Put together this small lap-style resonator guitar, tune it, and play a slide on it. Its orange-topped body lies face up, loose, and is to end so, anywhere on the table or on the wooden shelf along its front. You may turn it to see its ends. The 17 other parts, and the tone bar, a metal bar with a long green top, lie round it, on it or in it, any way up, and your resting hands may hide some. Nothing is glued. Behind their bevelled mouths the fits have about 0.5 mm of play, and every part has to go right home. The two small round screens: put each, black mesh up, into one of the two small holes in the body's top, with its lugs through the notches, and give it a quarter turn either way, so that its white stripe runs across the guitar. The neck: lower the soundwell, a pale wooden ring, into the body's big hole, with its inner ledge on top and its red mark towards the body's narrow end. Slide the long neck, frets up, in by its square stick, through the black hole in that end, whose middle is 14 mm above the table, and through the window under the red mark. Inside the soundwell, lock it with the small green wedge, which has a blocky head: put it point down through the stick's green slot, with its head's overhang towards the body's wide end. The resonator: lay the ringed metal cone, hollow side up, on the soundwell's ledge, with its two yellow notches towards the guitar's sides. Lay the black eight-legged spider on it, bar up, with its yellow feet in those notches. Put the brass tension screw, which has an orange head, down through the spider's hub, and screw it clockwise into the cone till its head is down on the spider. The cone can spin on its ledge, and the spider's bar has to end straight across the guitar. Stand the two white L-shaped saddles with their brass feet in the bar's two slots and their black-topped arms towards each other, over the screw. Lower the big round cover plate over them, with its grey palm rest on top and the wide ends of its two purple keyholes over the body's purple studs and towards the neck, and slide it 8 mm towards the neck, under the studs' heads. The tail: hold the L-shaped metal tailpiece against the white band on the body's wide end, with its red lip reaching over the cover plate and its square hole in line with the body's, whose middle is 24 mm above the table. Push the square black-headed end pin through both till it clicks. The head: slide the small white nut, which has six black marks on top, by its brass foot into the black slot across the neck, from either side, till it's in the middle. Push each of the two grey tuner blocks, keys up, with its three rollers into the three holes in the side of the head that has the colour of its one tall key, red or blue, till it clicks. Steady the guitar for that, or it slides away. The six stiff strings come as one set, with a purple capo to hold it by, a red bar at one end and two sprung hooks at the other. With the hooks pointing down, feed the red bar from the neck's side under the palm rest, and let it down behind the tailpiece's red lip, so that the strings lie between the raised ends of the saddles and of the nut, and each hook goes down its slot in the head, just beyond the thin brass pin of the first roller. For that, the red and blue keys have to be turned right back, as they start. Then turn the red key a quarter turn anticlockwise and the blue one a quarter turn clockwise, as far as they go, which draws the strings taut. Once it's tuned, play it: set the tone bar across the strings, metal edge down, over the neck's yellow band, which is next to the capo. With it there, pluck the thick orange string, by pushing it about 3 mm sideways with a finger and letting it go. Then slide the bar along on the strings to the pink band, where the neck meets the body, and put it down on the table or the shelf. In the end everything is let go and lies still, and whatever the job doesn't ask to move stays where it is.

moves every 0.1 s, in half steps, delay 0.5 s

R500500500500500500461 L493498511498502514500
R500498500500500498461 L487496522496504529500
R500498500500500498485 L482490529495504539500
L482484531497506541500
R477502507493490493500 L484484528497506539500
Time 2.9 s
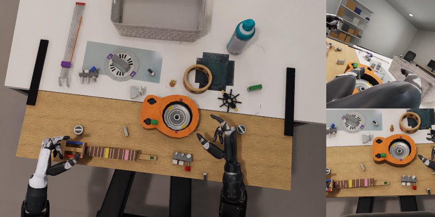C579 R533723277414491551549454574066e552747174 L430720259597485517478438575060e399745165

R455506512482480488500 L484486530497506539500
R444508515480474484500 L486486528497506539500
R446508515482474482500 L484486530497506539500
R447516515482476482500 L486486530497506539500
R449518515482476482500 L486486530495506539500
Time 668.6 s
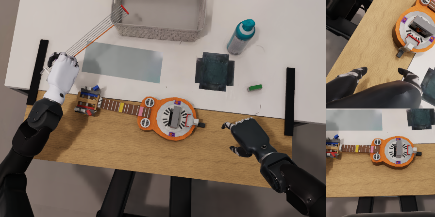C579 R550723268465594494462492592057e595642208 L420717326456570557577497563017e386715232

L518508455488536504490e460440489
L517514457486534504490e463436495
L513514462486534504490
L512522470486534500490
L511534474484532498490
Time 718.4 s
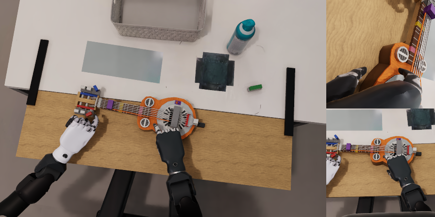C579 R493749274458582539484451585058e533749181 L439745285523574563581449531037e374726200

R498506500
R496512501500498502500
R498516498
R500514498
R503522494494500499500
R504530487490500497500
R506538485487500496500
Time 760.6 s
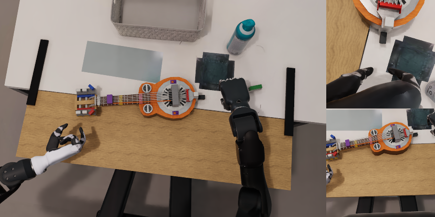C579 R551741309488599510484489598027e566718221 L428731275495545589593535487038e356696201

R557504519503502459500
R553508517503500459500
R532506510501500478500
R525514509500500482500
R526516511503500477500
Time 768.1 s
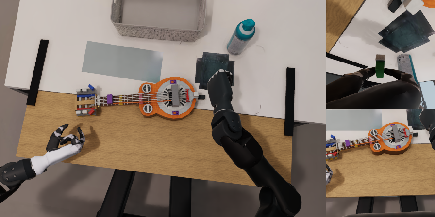C579 R551729314551577539439500579012e577700226 L428731275495545589593535487030e356696201

R437498494502482500493e490482515
R441494498502482500493
R431492497502480502493
R418496493502476502493
R436500492500480500493
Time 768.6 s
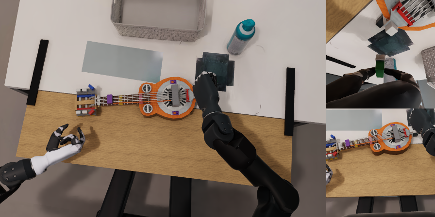C579 R537729313544576547427500569012e576699227 L428731275495545589593535487030e356696201

R439500494500480500493e484482518
R429498493502478500493e481478521
R419492495502476500493
R443492497502484502493
R441494496502482502493
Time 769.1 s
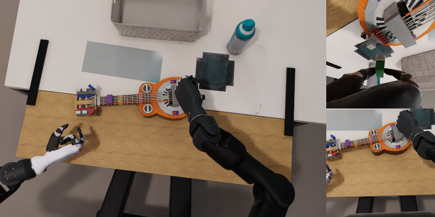C579 R522728311536576553418500557012e572697231 L428731275495545589593535487030e356696201

R430500493500478500493
R418498491500476500493e465480525
R438496492502482500493e474476520
R439492496504482499493 L503488510496496497500
R431494495502480500493 L505476522491494495500
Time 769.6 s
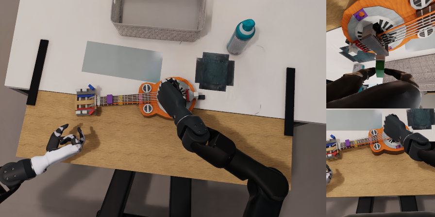C579 R508728310528576558410499543012e567694235 L428731275495545589593535487030e356696201

R418496493500476500493 L506466529491492495500
R436498490500482500493 L503470524498494498500
R440496492502482500493 L506482531494492497500
R430500491502478500493e462474519 L507492541485488492500
R420500490500476500493e453468522 L509490553483484490500
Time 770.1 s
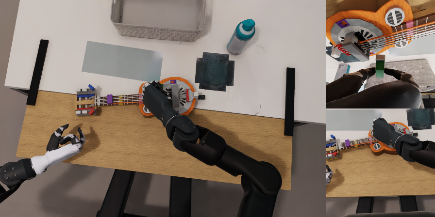C579 R495728308519576562404500530012e562691238 L428732276495548587593533487030e356695202

R441492494502482500493 L505490538491490495500e511488537
R441492496502484502493 L507490537493492495500e511482539
R441500494502482500493 L505494540487490494500
R440506492502482500493 L502492546489488495500
R442504489500482500493e461480511 L507492537491490495500
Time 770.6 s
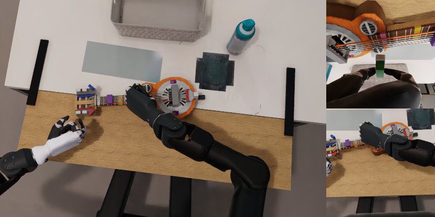C579 R480729306509577564401501514012e554689242 L429728283490558581596527492030e358695208

R461502493500488500493e471476510 L505496524494492497500e508480527
R478504501504494499493 L505496524494494497500e506472529
R486510502 L501494524494494499500
R490518497500496500493 L500490528496492499500
R491518495 L501492524496494497500
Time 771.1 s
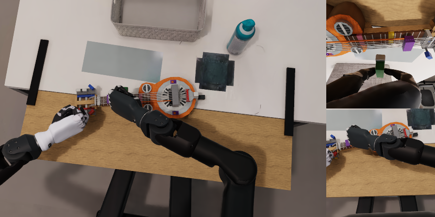C579 R467729305500577564400500500012e546687244 L430727292486567573598522498030e361694216

R492516497 L505498520494496497500e507480521
R492518497 L502498518494494497500e507476521
R490518497502496502493e490498501 L501494520496494499500
R491514495e490494503 L498492518
R494506497 L499494510
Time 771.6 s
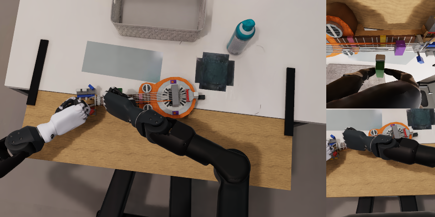C579 R464731305498576565400500496012e542685245 L431727297484572568598519503030e363691222

R492496499 L501498504e501490506
R492496499 Le501490504
R494496499
R494496499 L496496503
R496498499
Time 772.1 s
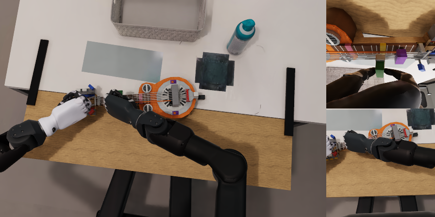C579 R464736304497576565400501495012e541686245 L432727300484575564598517505030e365688225

R496500499
hold
hold
hold
hold
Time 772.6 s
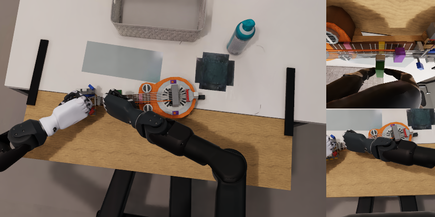C579 R463735304496576565400500495012e541686245 L432727300483575564598517505030e365688226

hold
R500506502
R498510502
R498512500
R498512498
R500512498
R500510500
